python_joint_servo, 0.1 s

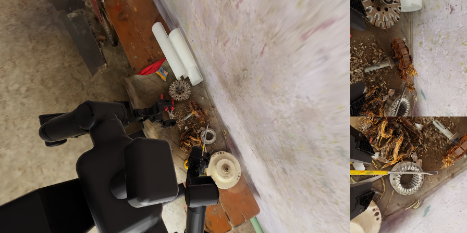R joints -9 -33 43 -141 -43 85 -29, 295 -46 89, 47 29 -83, 78 -59 22, 32. L joints 58 14 4 -143 10 25 -2, 263 221 106, 80 -15 -59, -18 -98 1, 82. Camera 164 18 1130, 8 17 -98, 90 -43 0
right.servo_j([-0.151, -0.583, 0.753, -2.463, -0.746, 1.487, -0.504])
right.gripper.move(0.032)
left.servo_j([1.012, 0.244, 0.073, -2.493, 0.168, 0.433, -0.043])
left.gripper.move(0.082)

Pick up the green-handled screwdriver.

right.servo_j([-0.237, -0.586, 0.873, -2.311, -0.707, 1.353, -0.475])
